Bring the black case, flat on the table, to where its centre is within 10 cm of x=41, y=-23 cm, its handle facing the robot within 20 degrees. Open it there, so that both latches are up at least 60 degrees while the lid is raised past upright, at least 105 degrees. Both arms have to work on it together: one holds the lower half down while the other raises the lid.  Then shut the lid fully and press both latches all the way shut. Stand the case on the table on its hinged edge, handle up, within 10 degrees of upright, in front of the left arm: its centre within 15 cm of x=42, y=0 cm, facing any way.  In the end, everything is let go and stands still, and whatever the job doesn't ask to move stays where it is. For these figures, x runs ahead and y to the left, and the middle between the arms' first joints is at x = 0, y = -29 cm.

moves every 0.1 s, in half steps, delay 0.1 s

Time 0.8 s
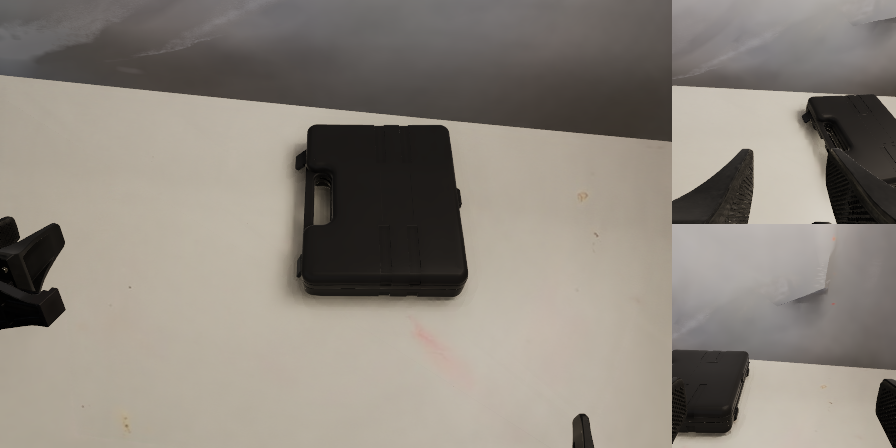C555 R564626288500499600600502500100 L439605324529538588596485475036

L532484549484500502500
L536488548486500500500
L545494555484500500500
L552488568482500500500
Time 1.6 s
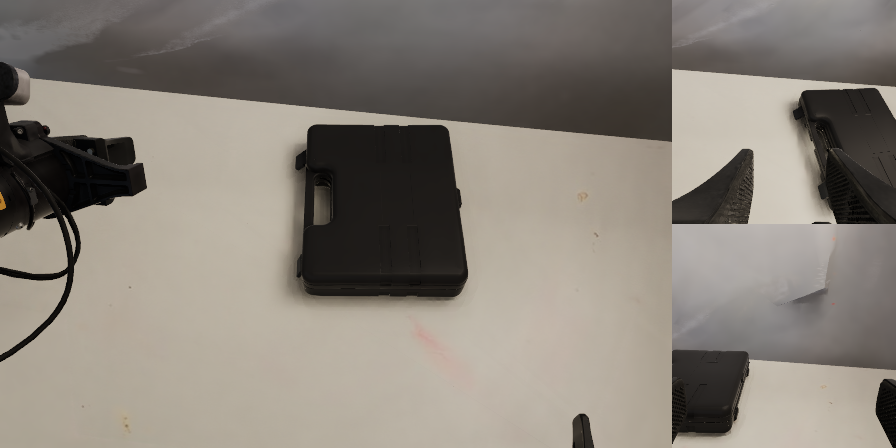C555 R564626288500499600600502500100 L451602343527554580596482479036

L540506548488498501500
L540514546488498503500
L546520551488498503500
L556524562486498504500
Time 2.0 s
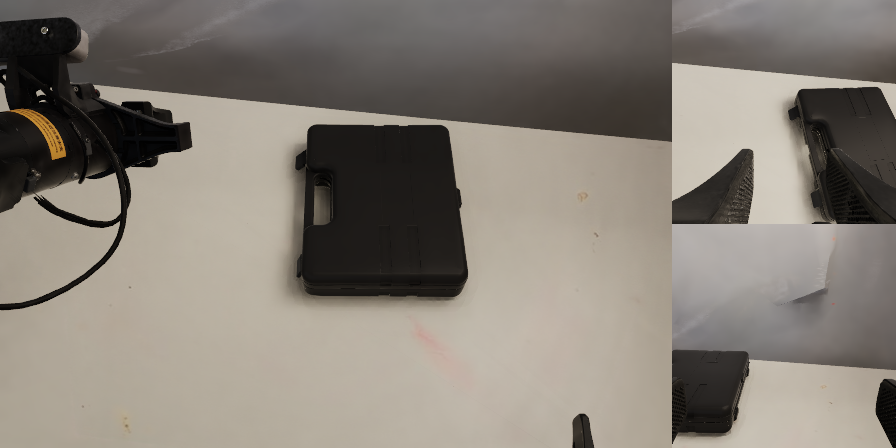C555 R564626288500499600600502500100 L458604352525560576597482482036

L539520544488498503500
L539528540488498503500
L543534541488498503500
L552542550486498504500
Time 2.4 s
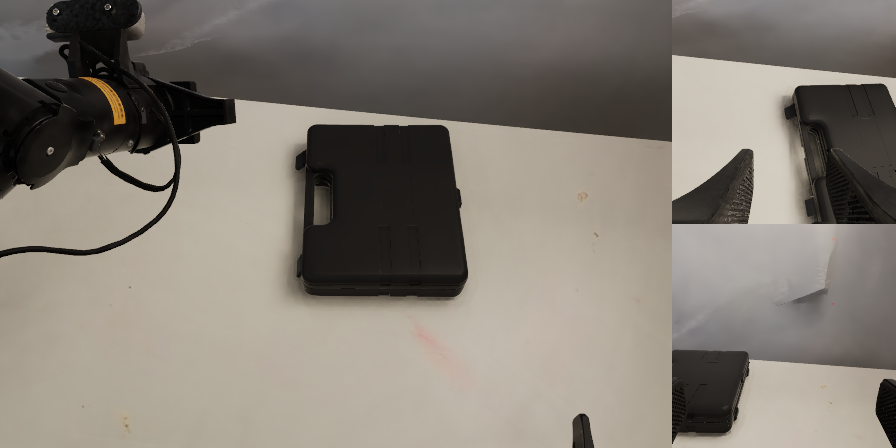C555 R564626288500499600600502500100 L464609360523566572597483485036

L540534536488498503500
L538540532489496505500
L540546532489496505500
L547556539487496506500
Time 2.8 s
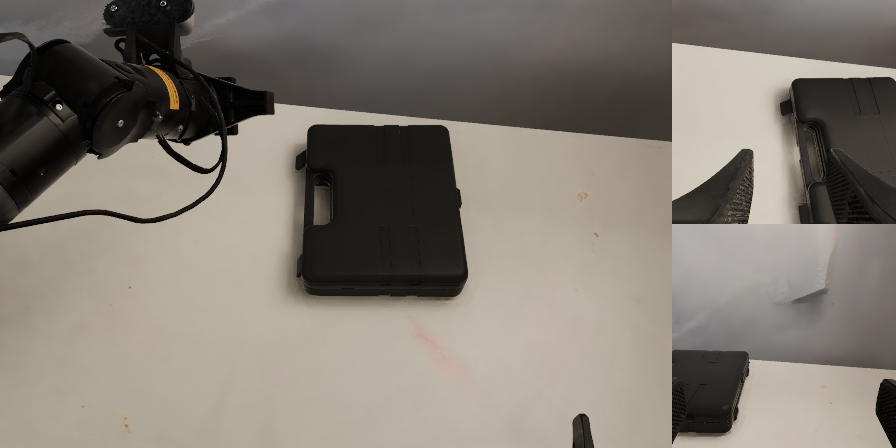C555 R564626288500499600600502500100 L471616367520571567598484487036

L535544526489498505500
L533550522489498507500
L533556522489496507500
L539566526487494508500
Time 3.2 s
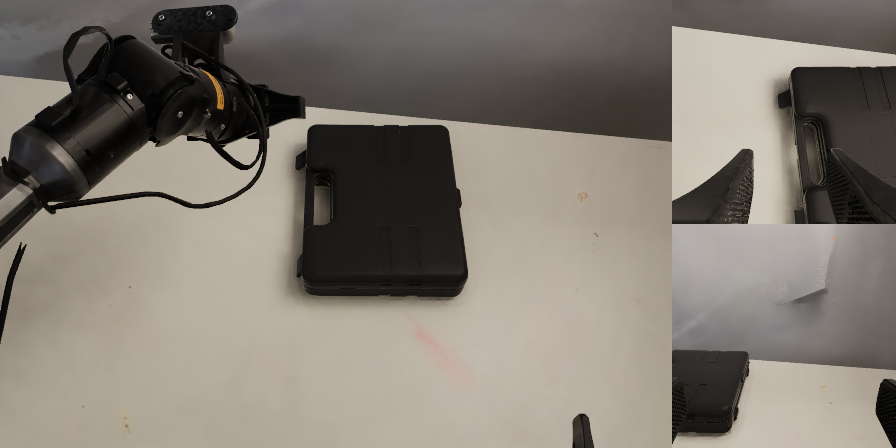C555 R564626288500499600600502500100 L476625372517576563599486490036

L530550517491496505500
L528554513489496507500
L528560513489496507500
L532572514487496510500
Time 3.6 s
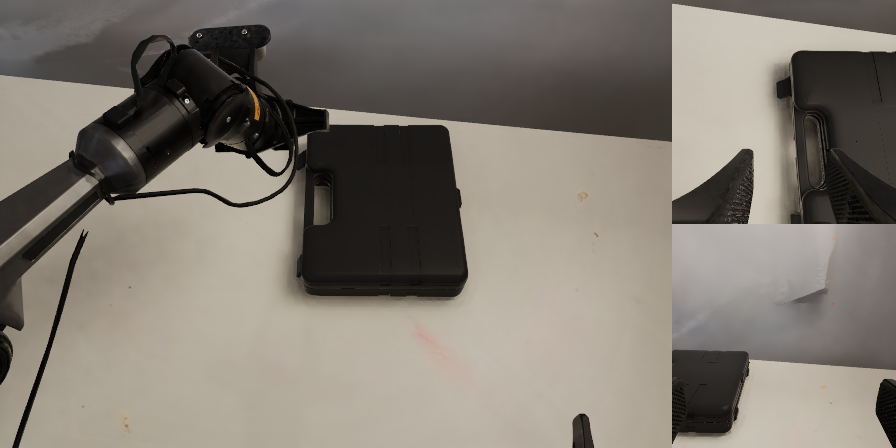C555 R564626288500499600600502500100 L481635375512581558599490494036

L523556507491498507500
L521560506489496509500
L521562506489496509500
L523568505489494509500
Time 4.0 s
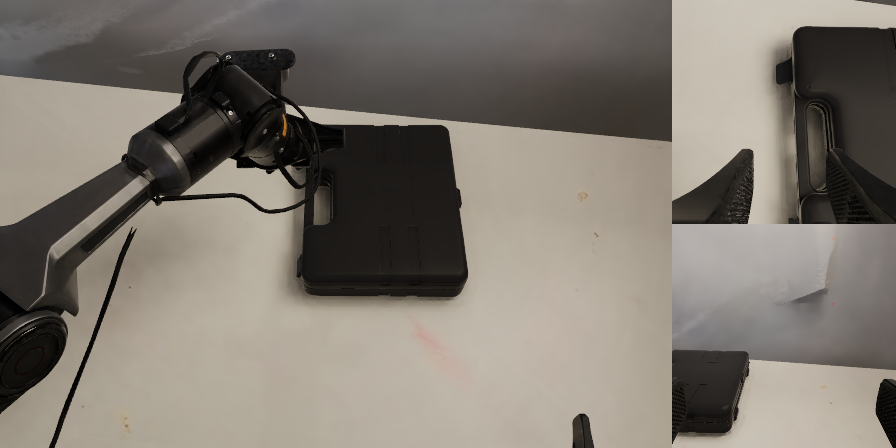C555 R564626288500499600600502500100 L484646377507585552600494496036

L518558502491496507500
L516550498493496507500
L514540498495498507500
L512536499495498507500
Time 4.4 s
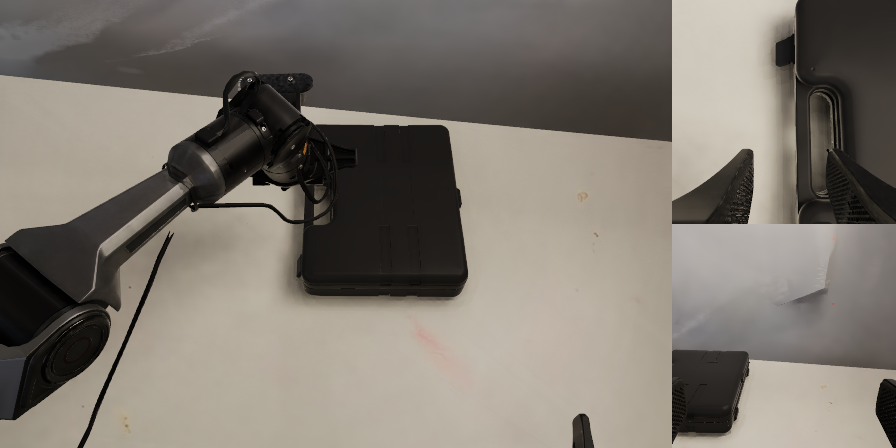C555 R564626288500499600600502500100 L486656377502588548600498499036

L510532499495498507500
L510528499496498504500
L508522497
L508518497498498502500
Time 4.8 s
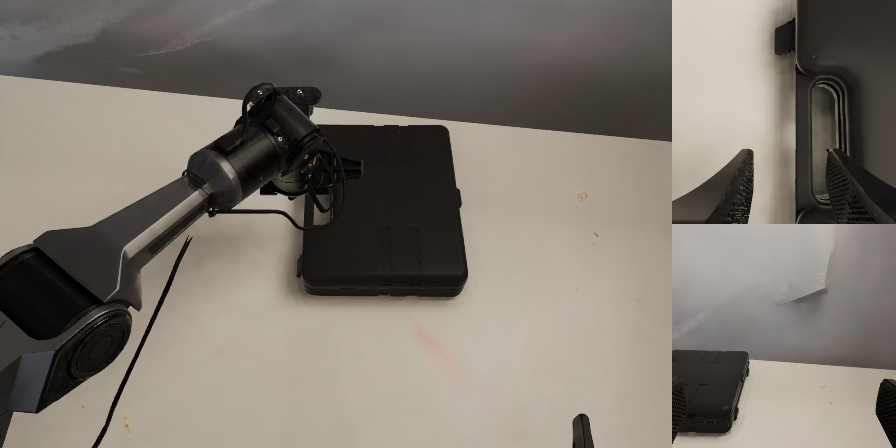C555 R564626288500499600600502500100 L487662377500589545600501500036

L508516499498500502500
L510518499496500504500
L508518497
L508510497
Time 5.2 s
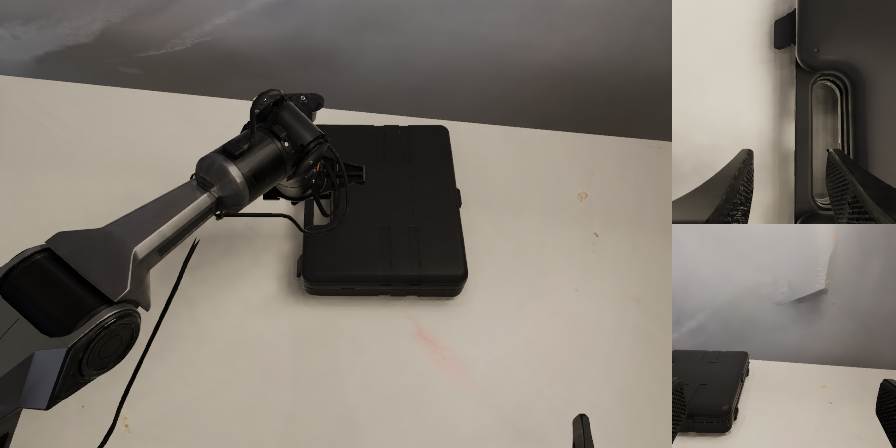C555 R564626288500499600600502500100 L488665378498590544600502500036

L505504495
L506500497
L504498498
L504498498
L504500498
L504500498
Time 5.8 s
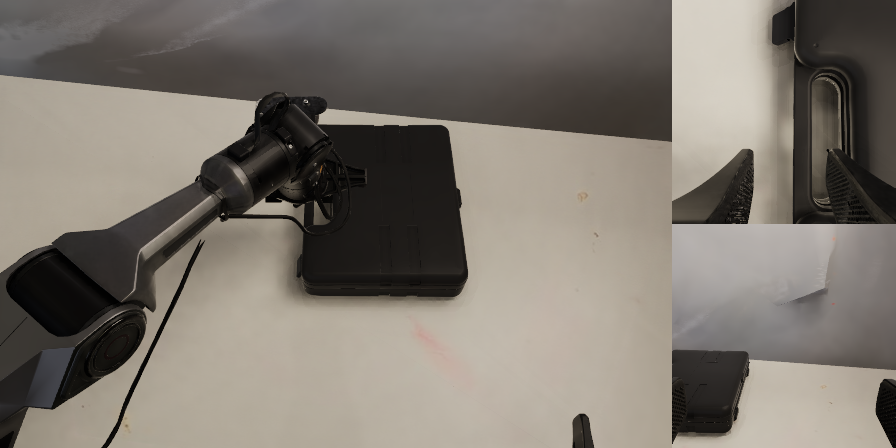C555 R564626288500499600600502500100 L488666377498590543600502500036

hold
hold
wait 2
L505518509
L511536521
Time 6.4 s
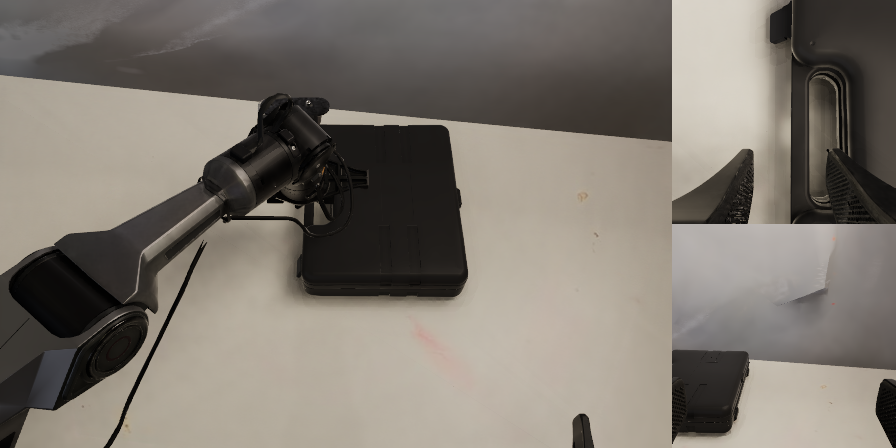C555 R564626288500499600600502500100 L489666377497590544600503500036

L509548523
L504550520
L500540518
L502522516
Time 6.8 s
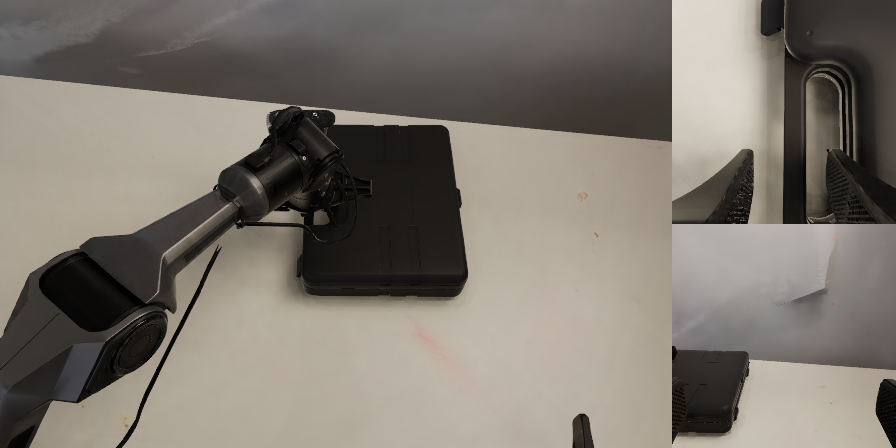C555 R564626288500499600600502500100 L490674379496591542600505500036

L504514516
L502512516504498496500
L502514516
L502516514
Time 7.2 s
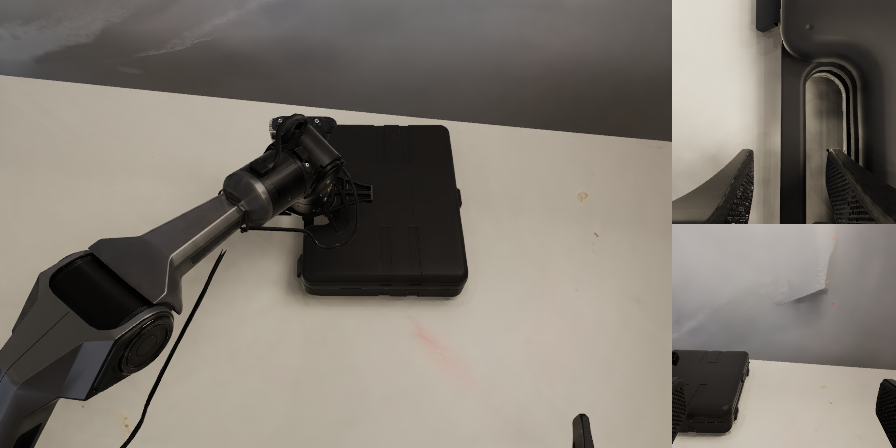C555 R564626288500499600600502500100 L490677380496591542600505500036

L502520514
L503520512
L503518512
L505514509
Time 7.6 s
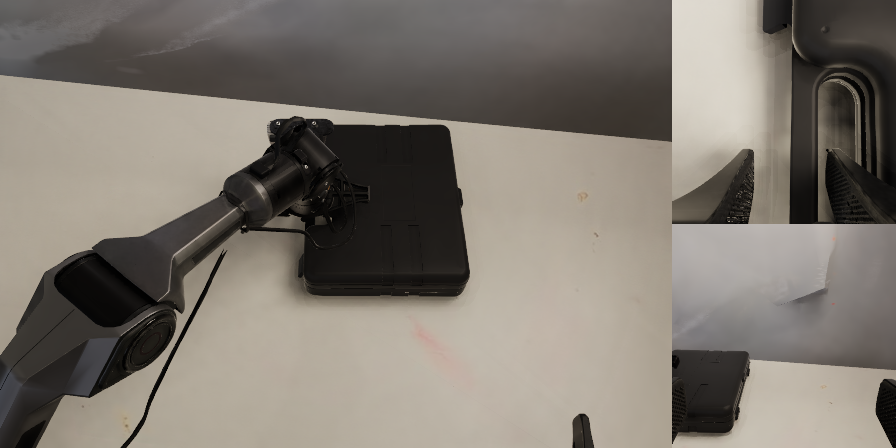C555 R564626288500499600600502500100 L489679381495591542600505501036

L505508507
L505506507
L507504505
L507504505
L507504507
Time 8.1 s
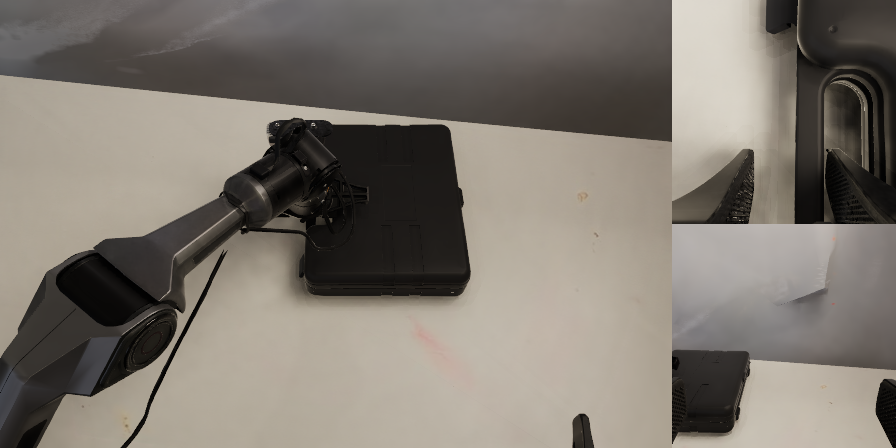C555 R564626288500499600600502500100 L489680381495590542600505501036

L505504505
L502504504
hold
hold
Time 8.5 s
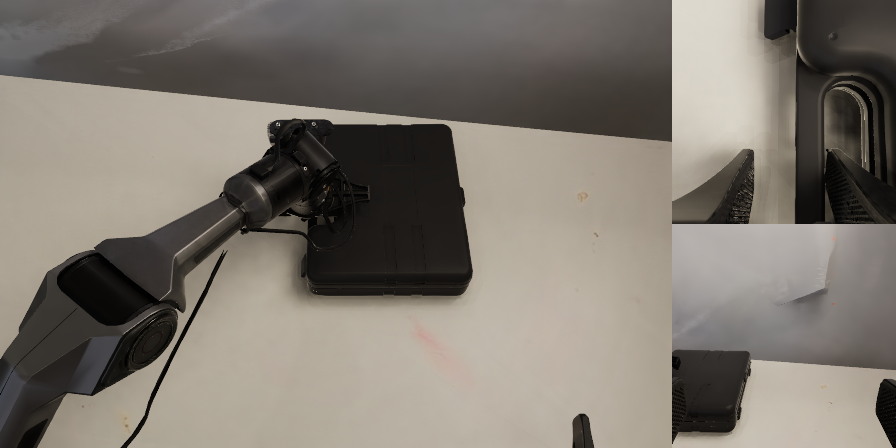C555 R564626288500499600600502500100 L490680382497590543600503501036

hold
hold
L500502498500500500465
L500502498500500500465
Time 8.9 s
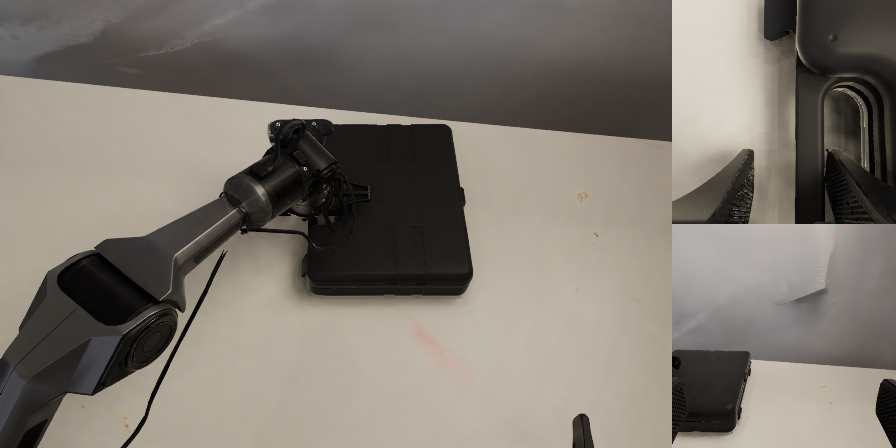C555 R564626288500499600600502500100 L490680383497590544600503501029

L498500496500500502479
L494500497498500504488
L494502497498500502488
L494500497498500502488
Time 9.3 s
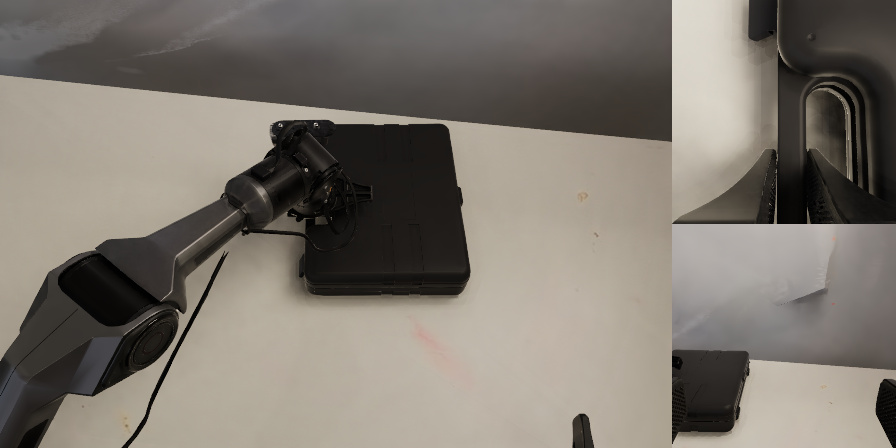C555 R564626288500499600600502500100 L491680383498590544600502501013

L494502497
L496500496
L485502474490488503490
L474504451482474502490
L466504434476464499490
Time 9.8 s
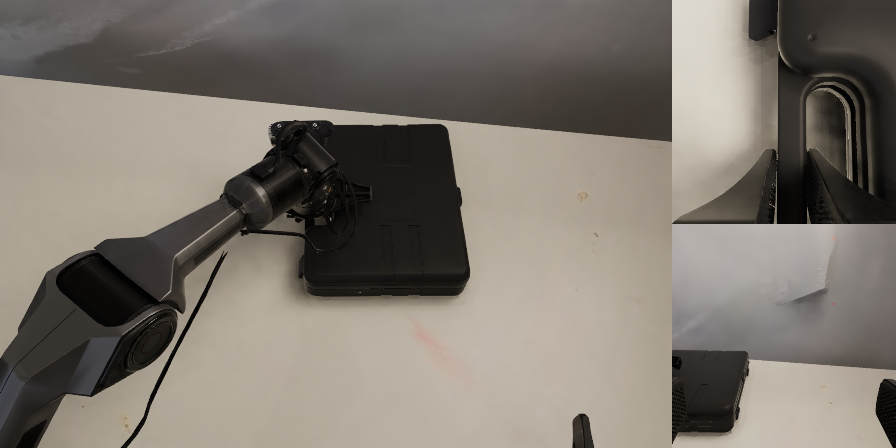C555 R564626288500499600600502500100 L490680381497590543600501503013

L461504422472458499490
L462506420470456498490
L464506418469454496490
L466506417469454494490
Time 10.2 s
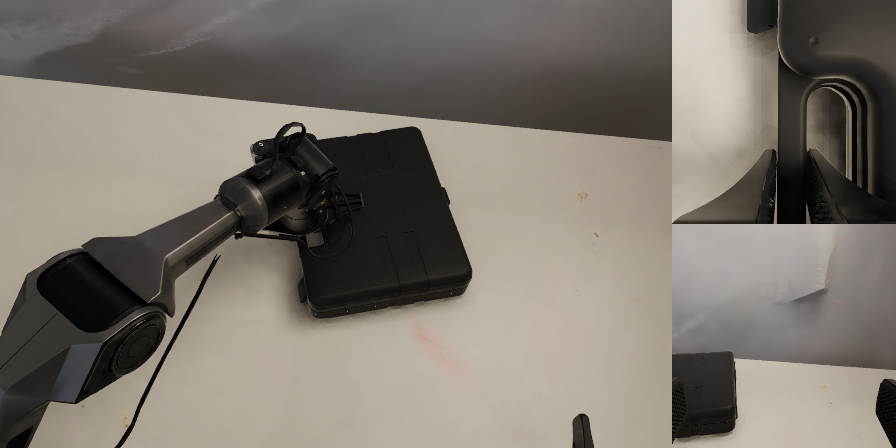C555 R564626288500499600600502500100 L486680371491594532598501522013

L466506417469454494490
L470506419471454491490
L470508419471454489490
L473506421471452489490
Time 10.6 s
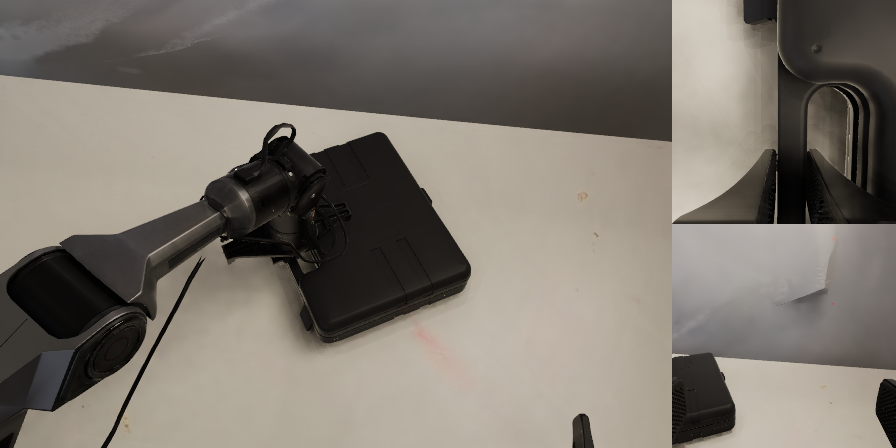C555 R564626288500499600600502500100 L482680359491598518591501542013

L475508424470452487490
L479506426472452485490
L481508426472450483490
L483508427474450483490
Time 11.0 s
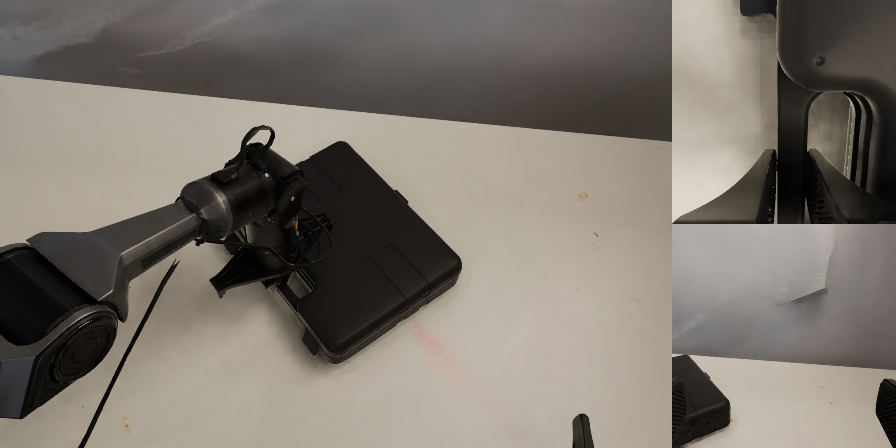C555 R564626288500499600600502500100 L479680348495600504579501561013

L488508431476450481490
L492508432475450479490
L494508434477450479490
L497508438479450478490
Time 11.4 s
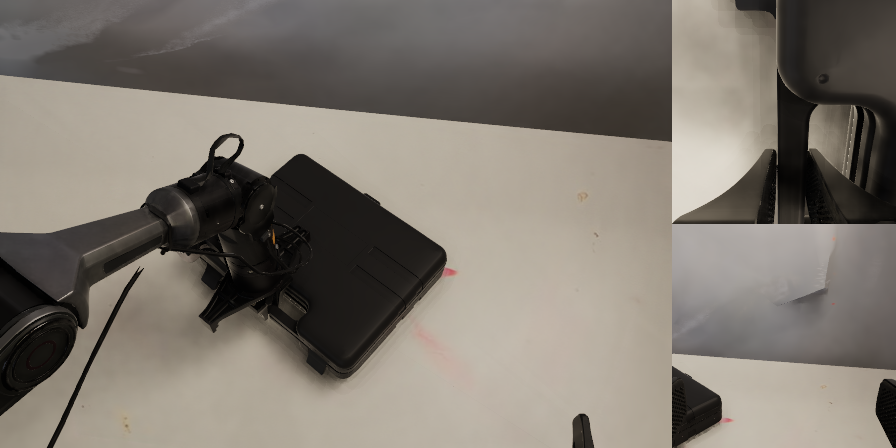C555 R564626288500499600600502500100 L476680338505600495564501577013

L501508439479450476490
L503508443481450476490
L506508445483450474490
L506506463488462481490
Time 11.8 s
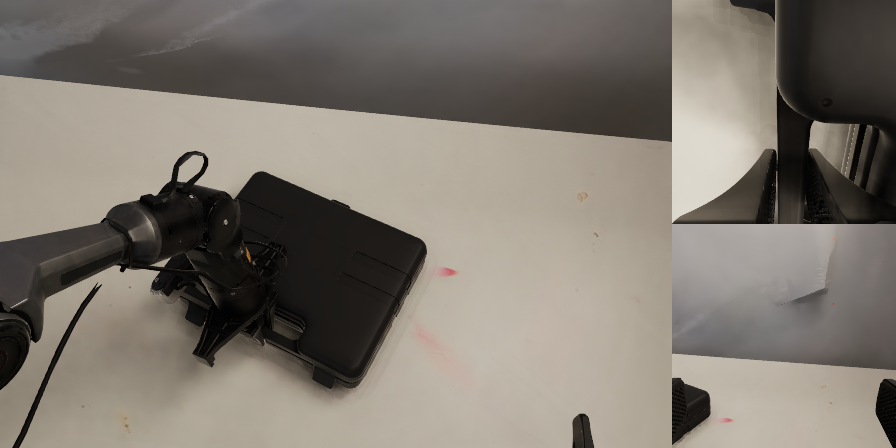C555 R564626288500499600600502500100 L476680329518598490545501589013

L506506467491464489490
L507506471493466495490
L505506471494464499490
L506506479496470498490
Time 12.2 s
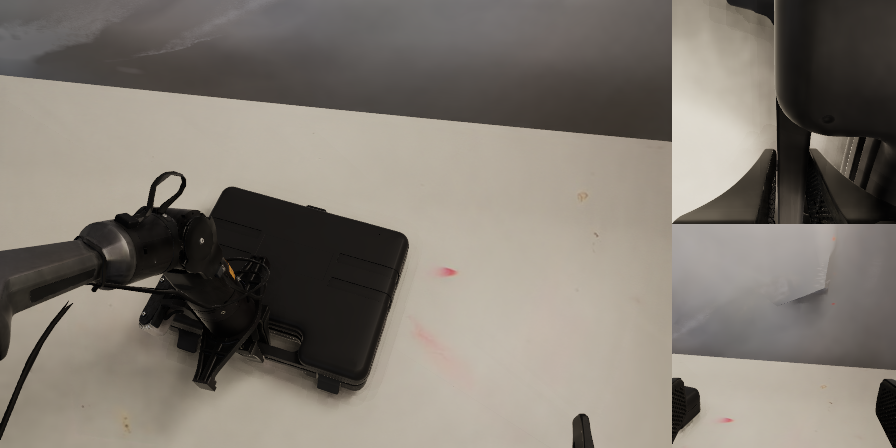C555 R564626288500499600600502500100 L476681323526596491531501595013

L506504483496474500490
L506506483496474500490
L506504481496472502490
L506504481498472504490
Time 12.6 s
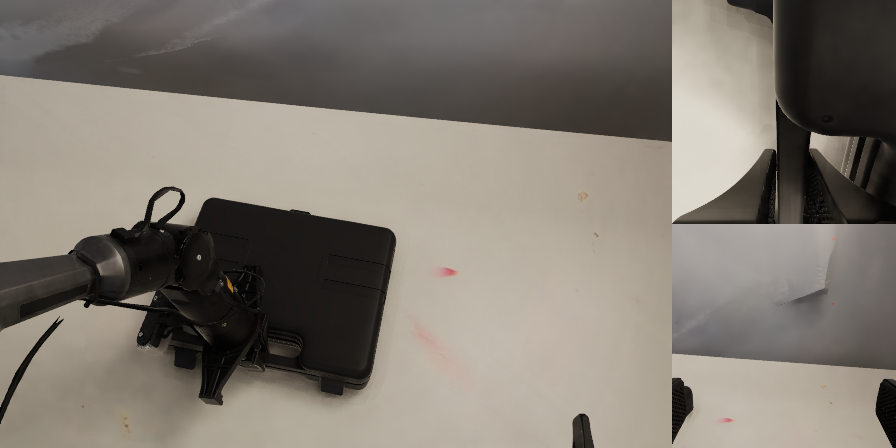C555 R564626288500499600600502500100 L476681320526596493520502598013

L504504481498472504490
L503504490498480502490
L502504496498486500490
L500504500498490500490
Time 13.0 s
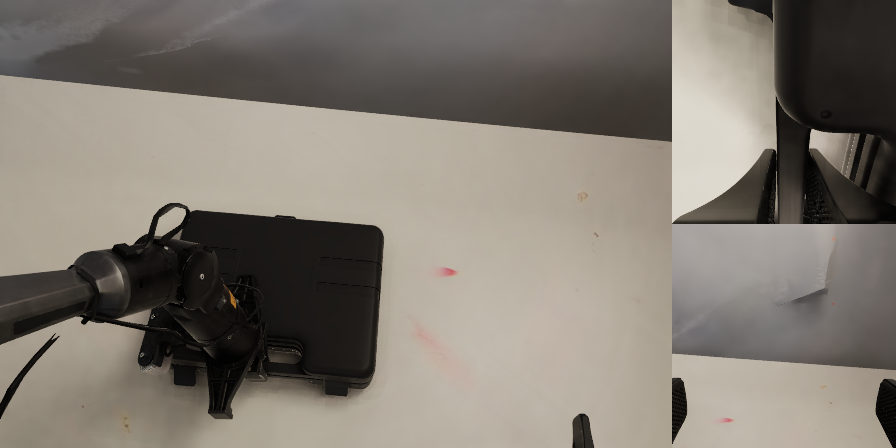C555 R564626288500499600600502500100 L476681317525597495511502599013

L500504500498492500490
L500504500498492500490
L500504502498492500490
L500504502498492500490
L500504502500494500490
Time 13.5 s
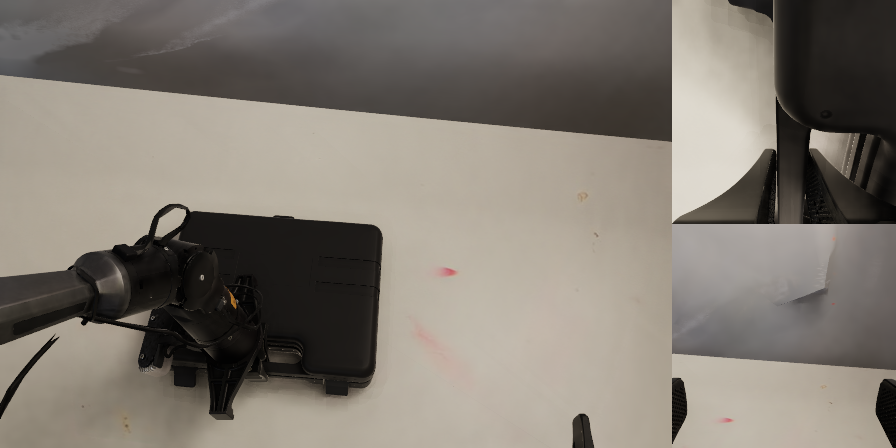C555 R564626288500499600600502500100 L477681317525597495510502600013

hold
hold
hold
R500500500500500500460 L499494490498498500525
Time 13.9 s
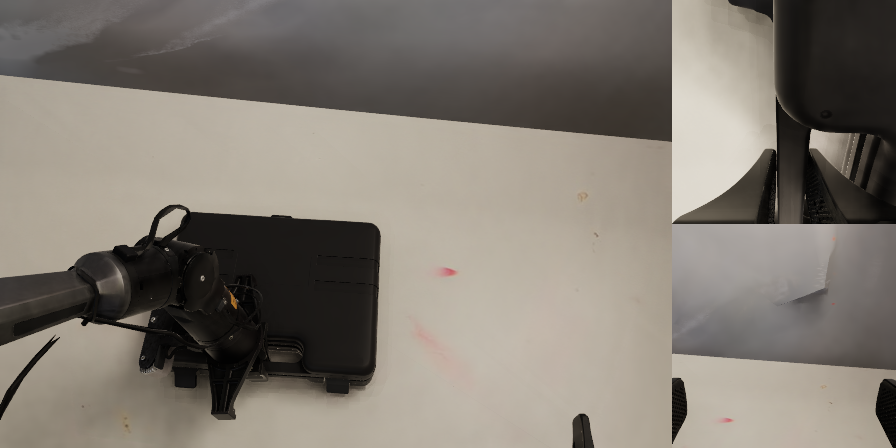C555 R564626288500499600600502500100 L477681317525597496508502600013

R500500500500500500460 L498482482498498500525
R500500500500500500460 L496454484502510504520
R500500500500500500475 L499420494510526503500
R500500500500500500488 L500420500512530503500
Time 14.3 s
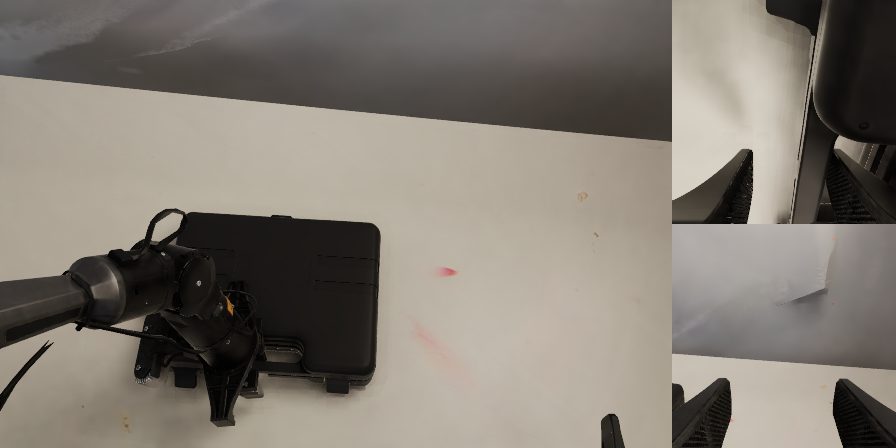C555 R564626288500499600600502500048 L475679315523597494504505600037

R487498510487492508500 L494436503515540506500
R472498517475486513500 L488454501517548508500
R461492527466482518500 L480466500520556512500
R455490531462480521500 L478470503522560512500
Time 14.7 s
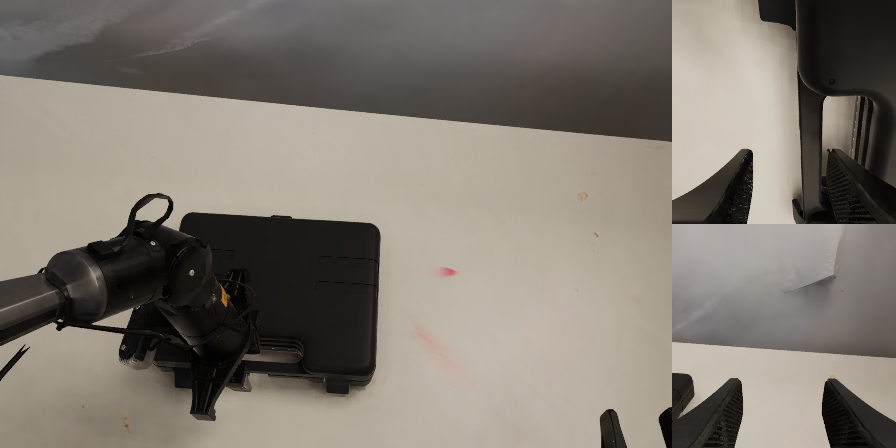C555 R562626289496507600600505504041 L473672315518598496519501598037

R450490536460482521500 L478476501522560512500
R446490541458482521500 L476482499520562512500
R439492545458484519500 L473486497520562512500
R433494548456486517500 L474486499520562514500
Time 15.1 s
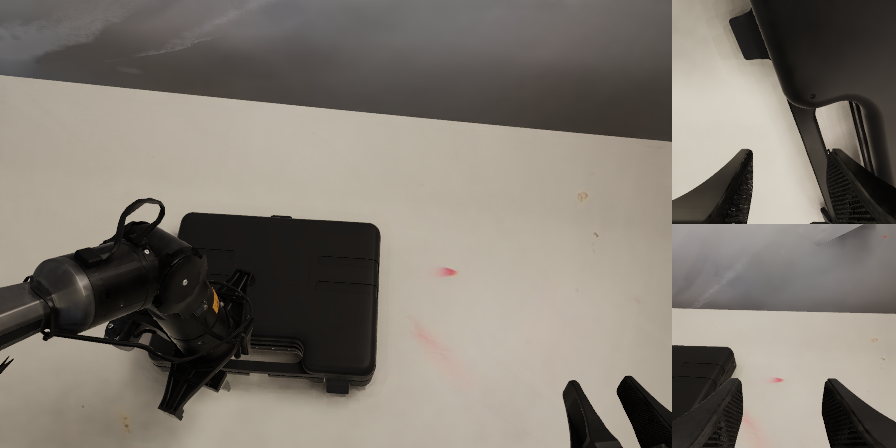C555 R554625295483529594598517512041 L468670315512599500543495590037

R427498551457490515500 L476484501520558512500
R428502553459492511500 L480484504520556512500
R447504543468496506500 L487484506517546508500
R444510539472496501500 L489484505517544506500
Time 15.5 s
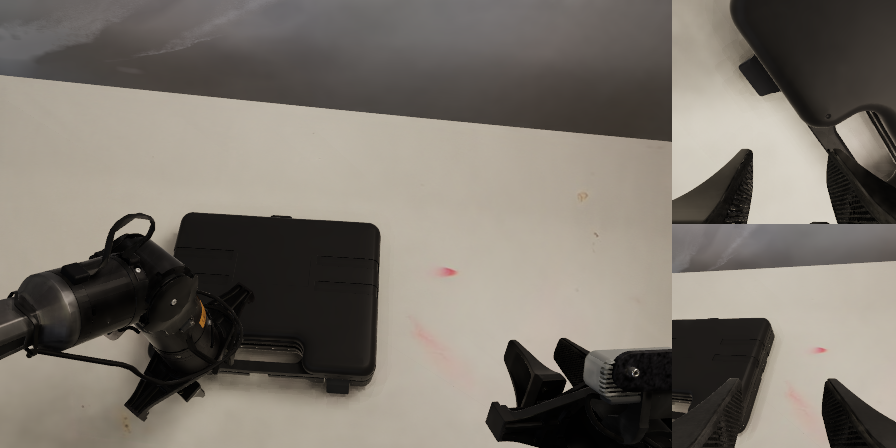C555 R542625303474548584595529513041 L463670313504600504564494576037

R438518538470496500500 L491484507517544506500
R432520538470498502500 L491484509517544504500
R432526536470500498500 L493484509517544506500
R432534534471500495500 L493484509517544506500
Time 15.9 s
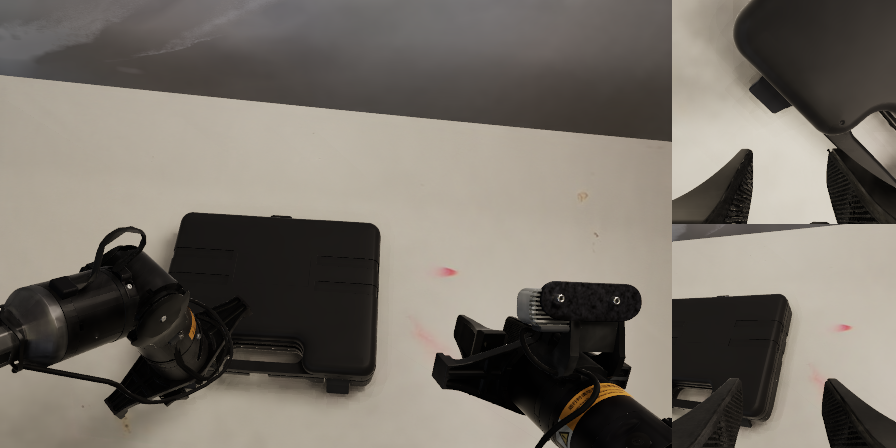C555 R532628309472561574594533509041 L460670313501600508576494564037

R431542532469500494500 L491482509517544506500
R454530522479500496500 L497482510514536502500
R455536513481500494500 L497484510514536502500
R451546510479502492500 L497486510515538504500
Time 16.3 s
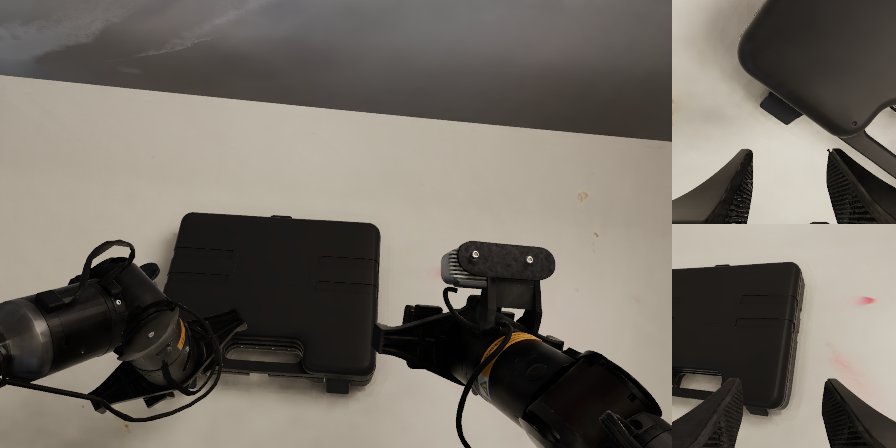C555 R522635314473573563595531505041 L457670313499599512585494552037

R441560511475504489500 L495486509517542506500
R461542509483502490500 L499484510515536504500
R466548504485502490500 L501486510515536504500
R466556500482502486500 L499488510515538504500
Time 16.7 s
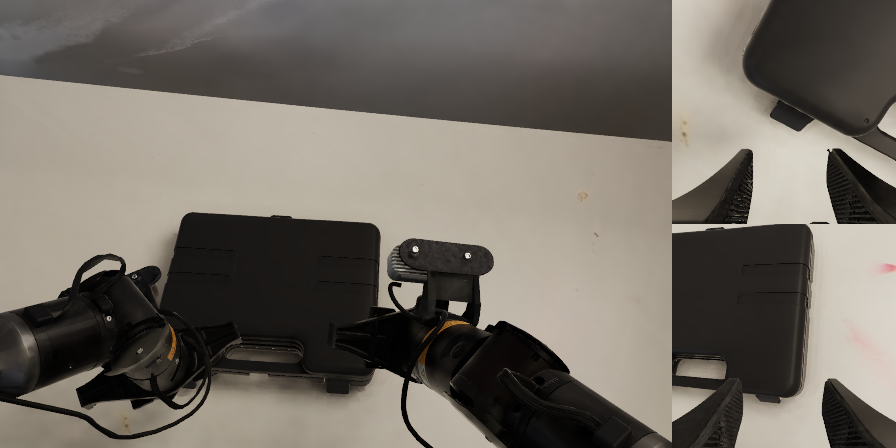C555 R514643315477581554596527500041 L455670313498599516592496540037

R458570499480504484500 L497490510517542506500
R470550500484504488500 L501488512515536504500
R475552495486504486500 L505492511515536504500
R475560493486504484500 L505496511515538504500
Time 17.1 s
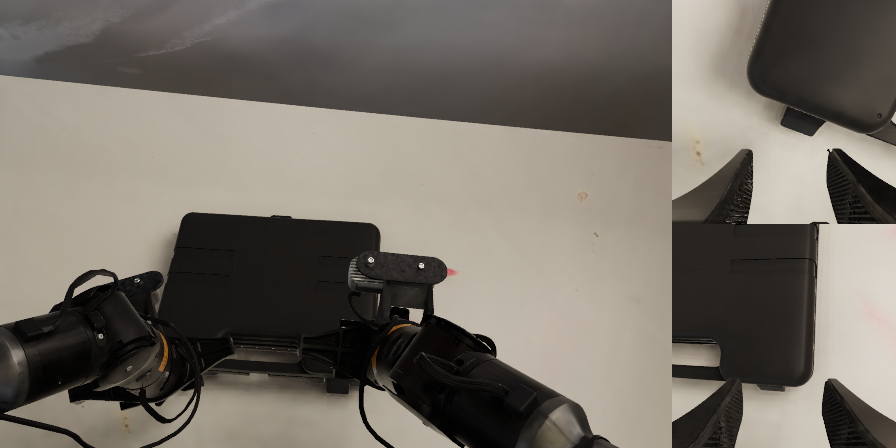C555 R509653314484588546598521495041 L453671313497598521596497527037

R473570489484502480500 L505500511515540504500
R479556492488502483500 L507496511513534505500
R485546494492502485500 L512498513512532503500
R489538493494502487500 L514498512512530503500
